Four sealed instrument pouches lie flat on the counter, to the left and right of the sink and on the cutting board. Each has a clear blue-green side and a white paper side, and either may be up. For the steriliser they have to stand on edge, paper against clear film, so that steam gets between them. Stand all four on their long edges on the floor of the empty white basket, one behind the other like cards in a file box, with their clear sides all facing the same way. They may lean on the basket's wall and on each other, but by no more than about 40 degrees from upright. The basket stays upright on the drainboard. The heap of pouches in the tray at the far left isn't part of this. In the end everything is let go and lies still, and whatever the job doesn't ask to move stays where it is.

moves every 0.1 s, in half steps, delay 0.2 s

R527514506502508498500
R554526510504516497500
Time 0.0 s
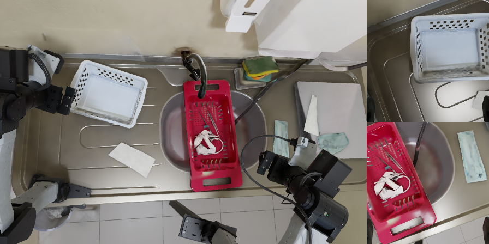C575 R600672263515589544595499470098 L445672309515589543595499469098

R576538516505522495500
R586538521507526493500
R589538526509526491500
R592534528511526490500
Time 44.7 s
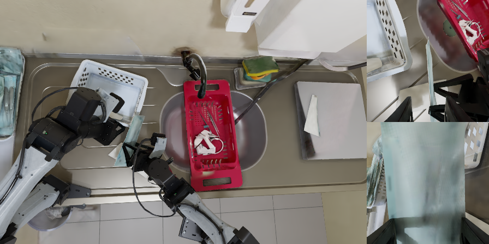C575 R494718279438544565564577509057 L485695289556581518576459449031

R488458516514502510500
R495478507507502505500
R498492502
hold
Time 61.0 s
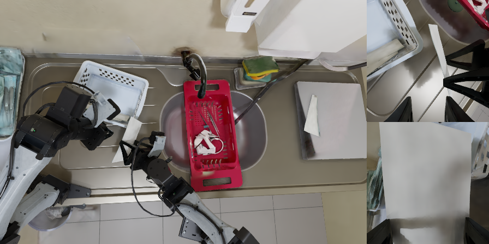C575 R493715281438541567562577511063 L479693285549586512569470434031

R492472513509502507500 L531494519499480484500
R494480511507500505500 L529496518500484486500
R495486507 L527496520500484486500
R497490505 L527496520500484486500
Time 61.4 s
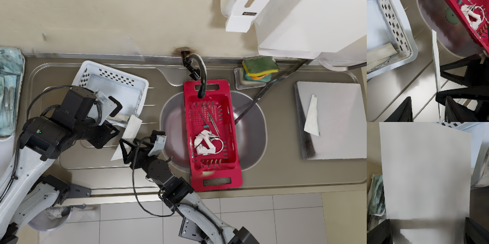C575 R492712282438536570560579513063 L482694286553583514573463443031

R498494502 L525494516500488488500
L521492515502492489500
L514490514505494491500
L512492512505498493500
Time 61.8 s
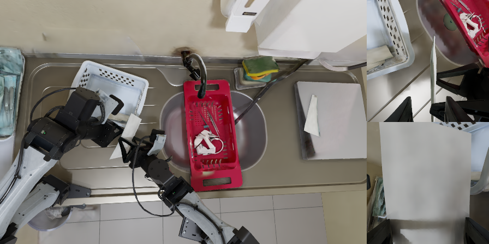C575 R492710283437534570559579514063 L484695287555582516575460448031

L510490511505498495500
L509490509505500495500
L507492507505500495500
L505494505
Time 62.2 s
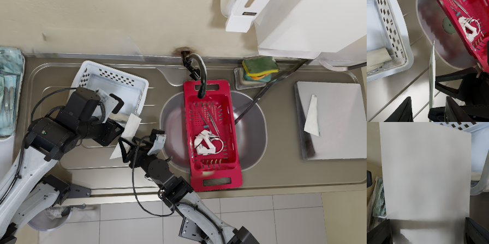C575 R491710283437534570559579514063 L485695288556581517575458449031

L503496504
hold
hold
hold
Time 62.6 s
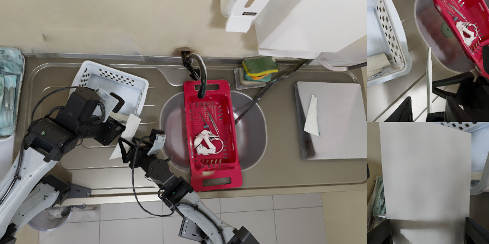C575 R491710283437534570559579515063 L486694289558579519575458448031

L511518502
L519530507
L526536508
L523532517
L519526519
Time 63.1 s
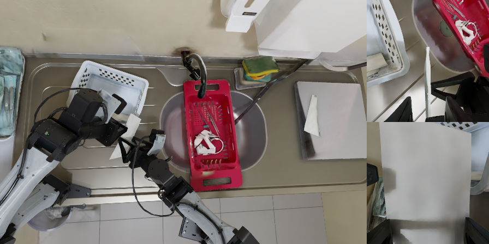C575 R491710283437534570559579515063 L488696288558579517574457447031

L513522520503494504500
L511520518503494504500
L511520517503496504500
L508522515
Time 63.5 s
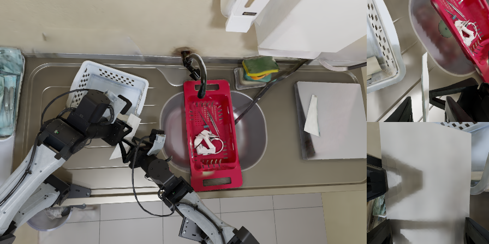C575 R491710283437534570559579515063 L491700289559579517573457447031

L508522515
L506518513501496504500
L504514512501496504468
L500510510501496504468
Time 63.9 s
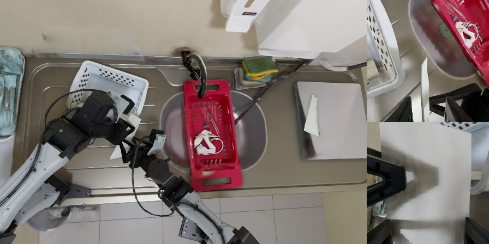C575 R491710282437534570559579515063 L493702290559579517573457447031

L498510511501496506488
L501508506
L501508506
L501508506
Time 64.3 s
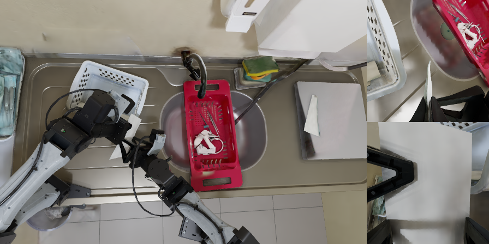C575 R491710282437535569559579514063 L493702290558579518574458447004

L499506506
L499504504
R498496500
R498496500
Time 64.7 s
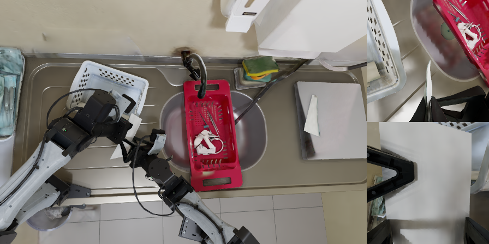C575 R492711283437535569559579514063 L493703291558579518574458448003

R498494500
R498494500
R498494500
R498494500
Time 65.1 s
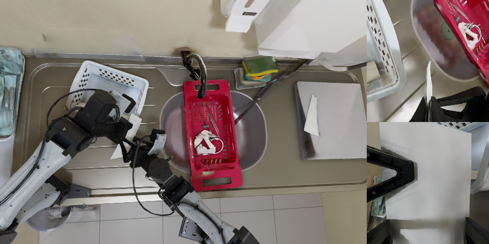C575 R492711283437535569560579513063 L493703291558579518574457448004

R500494498502500500525
R500494498502500500525
R528486487500502500515 L482496515498494500497
R558478481500504498500 L466488528497488496497
R582478471497504496500 L451486538495482497497
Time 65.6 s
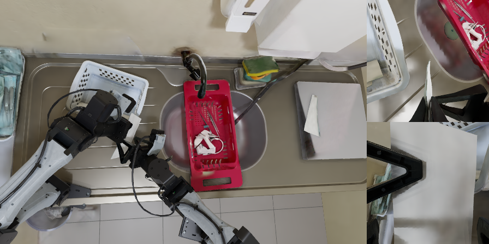C575 R492710282437535569560579515087 L493704291556581519576459450004

R571502475493502493500 L462484528495488495497
R572534482485502484507 L478482516493488495497
R577558488480500479507 L487482510493486493497
R596564491478502477500 L486482512491480493497
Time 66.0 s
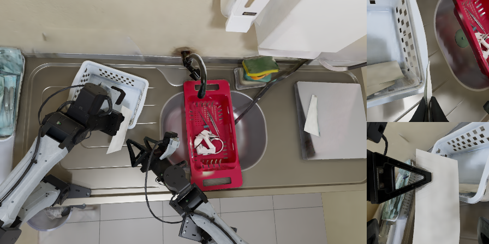C575 R500700281438527573557580519089 L486705297553582523582459459004

R577556488481502481500 L486484512491482493497
R570550485481498483500 L486484514491478495497
R574554484481498481500 L484486515491474495497
R591554486481500481500 L480486517491470497497
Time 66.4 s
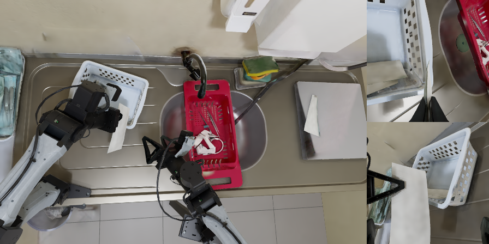C575 R514701282443534575564575515094 L485704299552582525584456469004

R570552483481498485500 L482486515493476497497
R564552480479496485500 L482486517493476497497
R568554481479496485500 L483488519491474497497
R584550483479498483500 L479490522489470498497
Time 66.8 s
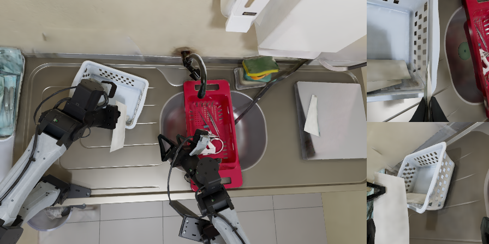C575 R526702284448539576569571512094 L483704301549583528587455482004

R564540484482498489500 L482488517493476497497
R558534481484494488500 L480488515493474497497
R563528486486494490500 L480488515491472497497
R579522489486498488500 L479488520491470497497
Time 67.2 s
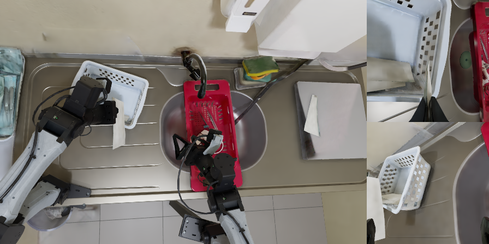C575 R538706284453545576575566507094 L482704303546584530589454494004

R559518489489498492500 L482490517493476497497
R553522488487494492500 L480492515491474497497
R559526487485494492500 L480492515491472497497
R575528490485498492500 L479492520491468497497
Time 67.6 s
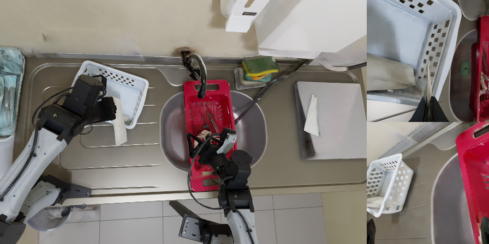C575 R550706285458549577579561504094 L480704305542585532588453507004

R555526487485496494500 L480490515493476497497
R550526486485494496500 L480492515491474497497
R557526487485494496500 L478492518491472497497
R573524490485498494500 L477494518489470498497
